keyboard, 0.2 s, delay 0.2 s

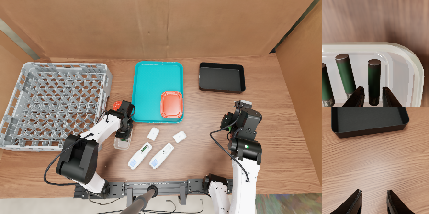R 300 710 243, 20 70 69, 97 -2 -26, 21. L -192 928 221, 0 100 -2, 19 2 98, 19. Camera 945, -1 93 37, 100 1 0

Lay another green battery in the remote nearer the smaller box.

L> r3 w3 i1 x19
